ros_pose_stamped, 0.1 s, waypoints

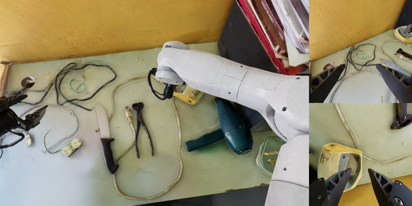R 526 -55 98, 33 -6 -94, 17 99 0, 45. L 360 409 150, 78 -30 -55, -37 -93 -3, 82. Camera 112 -20 799, 40 4 -91, 9 -100 0
right_pose: {position: {x: 0.5257, y: -0.0552, z: 0.0985}, orientation: {x: 0.081, y: 0.982, z: -0.016, w: 0.172}}
right_gripper: {position: 0.0451}
left_pose: {position: {x: 0.3600, y: 0.4088, z: 0.1497}, orientation: {x: 0.864, y: -0.175, z: 0.465, w: 0.078}}
left_gripper: {position: 0.0824}

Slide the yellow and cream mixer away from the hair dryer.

right_pose: {position: {x: 0.5326, y: -0.0569, z: 0.0786}, orientation: {x: 0.080, y: 0.982, z: -0.014, w: 0.171}}
right_gripper: {position: 0.0456}
